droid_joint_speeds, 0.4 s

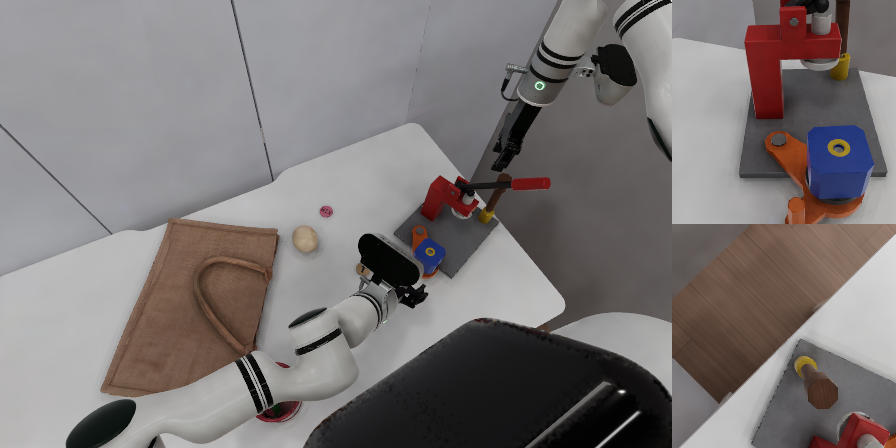R joints 52 70 -83 -43 54 108 125, 380 -417 234, -1 6 -100, -72 69 5, 42. L joints -56 -117 -32 -81 -26 38 149, 287 -177 104, 27 -65 -71, -92 -38 0, 58. Camera 103 65 776, 45 -23 -86, -46 -89 0

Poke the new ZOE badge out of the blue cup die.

[0.01, 0.03, -0.05, -0.01, -0.08, -0.05, 0.10, 0.25, -0.02, 0.01, 0.01, 0.01, 0.00, -0.01, -0.02, 0.00]
